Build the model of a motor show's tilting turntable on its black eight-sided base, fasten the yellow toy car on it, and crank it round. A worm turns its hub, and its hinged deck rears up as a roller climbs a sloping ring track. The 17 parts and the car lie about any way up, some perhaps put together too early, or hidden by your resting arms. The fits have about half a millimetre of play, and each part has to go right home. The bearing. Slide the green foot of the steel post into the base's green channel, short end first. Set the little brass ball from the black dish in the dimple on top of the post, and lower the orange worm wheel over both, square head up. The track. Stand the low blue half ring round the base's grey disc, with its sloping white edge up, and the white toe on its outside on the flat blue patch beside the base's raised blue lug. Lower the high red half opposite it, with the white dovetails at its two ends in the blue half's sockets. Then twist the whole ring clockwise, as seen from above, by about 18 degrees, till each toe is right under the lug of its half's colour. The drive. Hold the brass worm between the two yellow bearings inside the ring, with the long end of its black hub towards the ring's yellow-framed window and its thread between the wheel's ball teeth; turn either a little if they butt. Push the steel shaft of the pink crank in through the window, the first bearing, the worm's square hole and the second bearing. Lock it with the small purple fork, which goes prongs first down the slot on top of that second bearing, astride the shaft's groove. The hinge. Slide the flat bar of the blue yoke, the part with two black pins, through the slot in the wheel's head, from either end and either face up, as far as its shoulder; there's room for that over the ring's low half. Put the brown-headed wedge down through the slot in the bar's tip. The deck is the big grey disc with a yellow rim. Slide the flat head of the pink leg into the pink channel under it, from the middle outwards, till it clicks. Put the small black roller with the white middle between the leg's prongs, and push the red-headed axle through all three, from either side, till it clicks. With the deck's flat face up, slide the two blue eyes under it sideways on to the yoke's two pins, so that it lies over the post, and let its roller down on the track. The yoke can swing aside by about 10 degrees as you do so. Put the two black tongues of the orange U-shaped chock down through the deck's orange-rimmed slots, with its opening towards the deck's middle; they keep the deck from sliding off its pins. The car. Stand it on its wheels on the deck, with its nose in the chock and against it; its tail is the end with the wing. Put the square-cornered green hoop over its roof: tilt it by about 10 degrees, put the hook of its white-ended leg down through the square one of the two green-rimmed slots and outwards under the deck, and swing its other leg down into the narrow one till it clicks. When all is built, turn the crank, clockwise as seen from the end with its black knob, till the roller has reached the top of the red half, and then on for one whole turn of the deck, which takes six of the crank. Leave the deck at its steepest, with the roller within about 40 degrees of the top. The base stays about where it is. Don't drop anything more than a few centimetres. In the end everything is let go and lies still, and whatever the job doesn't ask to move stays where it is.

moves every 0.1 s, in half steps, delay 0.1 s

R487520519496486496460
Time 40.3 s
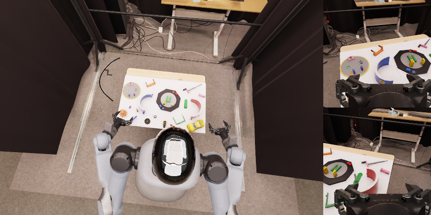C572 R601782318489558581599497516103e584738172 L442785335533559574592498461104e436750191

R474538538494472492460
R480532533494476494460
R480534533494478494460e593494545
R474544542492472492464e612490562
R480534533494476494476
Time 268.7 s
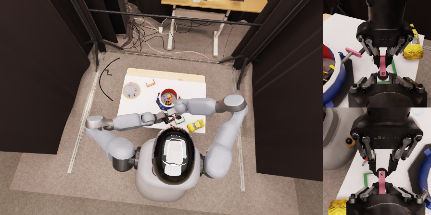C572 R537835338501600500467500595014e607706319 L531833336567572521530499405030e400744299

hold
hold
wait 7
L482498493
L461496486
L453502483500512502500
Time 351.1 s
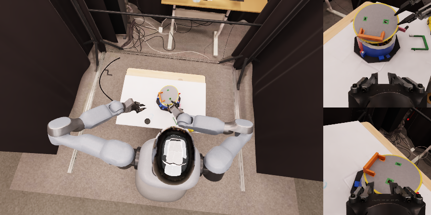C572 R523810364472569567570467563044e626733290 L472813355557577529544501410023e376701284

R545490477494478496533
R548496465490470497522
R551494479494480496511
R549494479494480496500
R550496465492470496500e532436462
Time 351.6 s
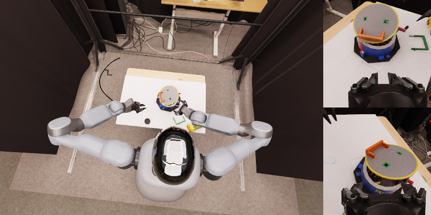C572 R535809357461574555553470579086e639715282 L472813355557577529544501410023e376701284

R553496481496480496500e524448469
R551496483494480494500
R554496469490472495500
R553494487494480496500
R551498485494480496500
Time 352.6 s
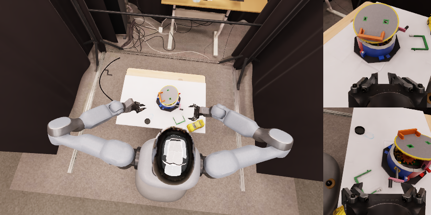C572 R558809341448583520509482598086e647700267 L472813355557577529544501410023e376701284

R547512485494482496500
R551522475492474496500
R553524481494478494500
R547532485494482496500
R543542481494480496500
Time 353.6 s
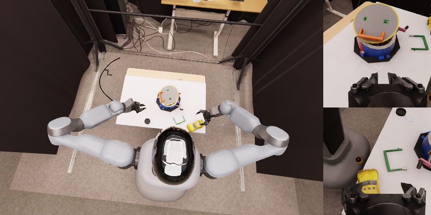C572 R579824329450586491473494596086e645703271 L472813355557577529544501410023e376701284

R529540486494488496500
R518522493498494498500
R508520496500496500500
R502522496498496500500
R500526494
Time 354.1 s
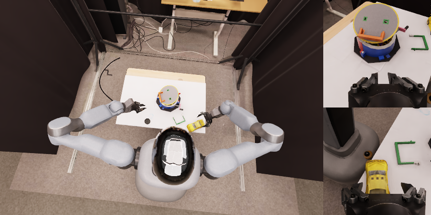C572 R583832326453587485465497594086e643706276 L472813355557577529544501410023e376701284

R500520496
R502516496500498500500
R500512498
R498512500
R500512496500498498500
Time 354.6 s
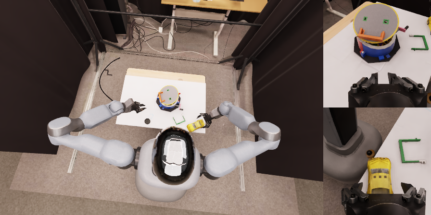C572 R584836325453587483463498593086e642708278 L472813355557577529544501410023e376701284

R500512496
R498508500e498514498
R498504500e500512496
hold
R500498504
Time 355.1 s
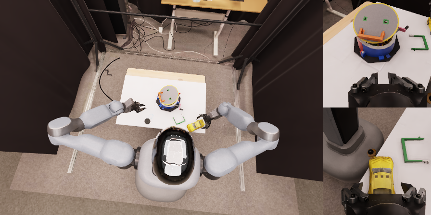C572 R583838324454587482462499592086e642710278 L472813355557577529544501410023e376701284

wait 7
R494516498
R490530497
R490532495
R494526494
R492520494
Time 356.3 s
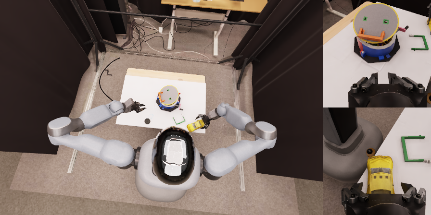C572 R582842324454587483462499593086e641712280 L472813355557577529544501410023e376701284

R492518494
R494516494
R496514496
R496514496
R494514496
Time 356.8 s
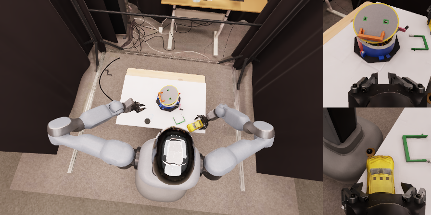C572 R580846324454587483462499593086e640714281 L472813355557577529544501410023e376701284

R496512494
R498508496
R500504498
R500502498498498500469
R500502498498498500469
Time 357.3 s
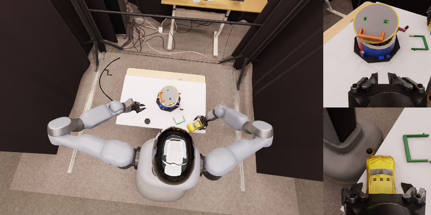C572 R579847323454587482462499593082e639715281 L472813355557577529544501410023e376701284

R498502500500500500477
R498502500500500500490
R498502500500500500489
R500502498500500500489
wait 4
R500476500
R500452502
R491428513
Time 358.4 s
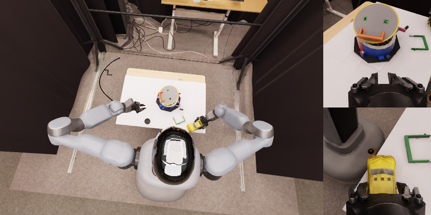C572 R580845322455587481462500592066e640714281 L472813355557577529544501410023e376701284

R481418517502500500490
R468404530504500498490
R458394536504502496490e511476481
R449388545e507482488
R448390543504502498490
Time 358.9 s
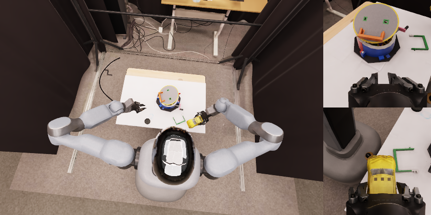C572 R575824328457589483463501593066e643706277 L472813355557577529544501410023e376701284

R443406553504502494490
R432416564506502492490
R431448562506502494490
R439474556504502494490e471512554
R447490551502504492490e467520554
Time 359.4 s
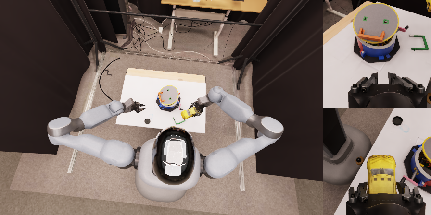C572 R561805342463592487467500594066e640703285 L472813355557577529544501410023e376701284

R464492536
R464496536502502496490
R459500544502504494490
R443496553504502494490
R464494540
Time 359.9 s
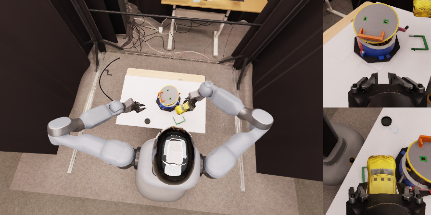C572 R549805352468594489469501595066e632706297 L472813355557577529544501410023e376701284

R464496540502504496490
R459498548502506494490
R443494555504502494490
R464494540504502496490
R464496540502504494490e460512532
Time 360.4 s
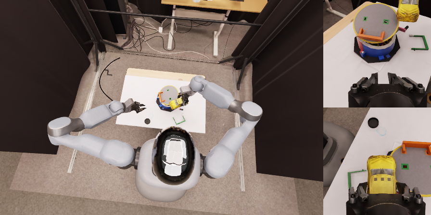C572 R539805362472596491472500596066e621707308 L472813355557577529544501410023e376701284

R459498548502504492490e448512541
R439496554502504494490
R466498538502504496490
R468496542504504496490
R464496544504504494490
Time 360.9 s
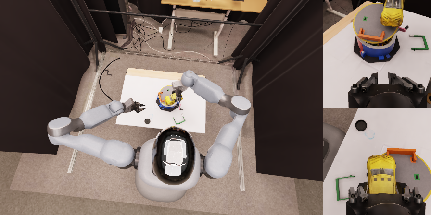C572 R529805372477597493475501597066e609709317 L472813355557577529544501410023e376701284

R456494543502502494490
R470496536502502494490
R484498529
R489506519
R495514516500502498490
